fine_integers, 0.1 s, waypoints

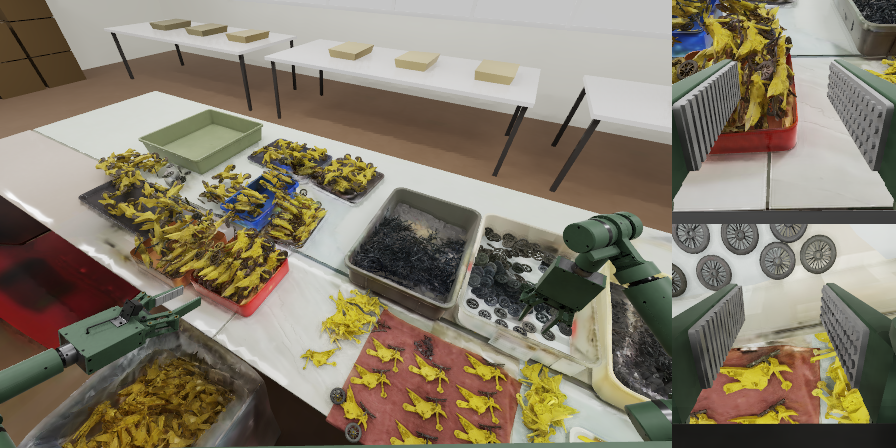R 498 -538 132, 0 0 -100, -64 -77 0, 47. L 500 335 249, 78 -47 -41, -52 -85 0, 51. Base. Camera 112 1 834, 74 -2 -67, -1 -100 1
49837,-53797,13211,-29547,10612,69,4651,50008,33526,24902,23277,-6572,15048,5126,0,0,0

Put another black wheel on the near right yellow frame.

53604,-57440,6782,-30097,9052,-29,4661,50072,33517,24958,23283,-6576,15053,5253,4,-4,6
